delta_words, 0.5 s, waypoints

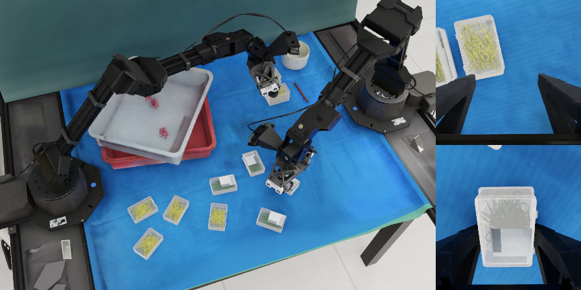R 191 1022 587, 1 100 1, 63 -1 77, 41. L 163 944 864, 44 90 6, 15 -1 -99, 55. Camera 1039, 1 82 57, 100 -1 0

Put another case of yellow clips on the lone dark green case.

R right 50 up 40 away 84 tipaway 2 ccw 21 tipright 1 close 10 L left 93 up 35 near 124 tipnear 1 cw 36 open 11
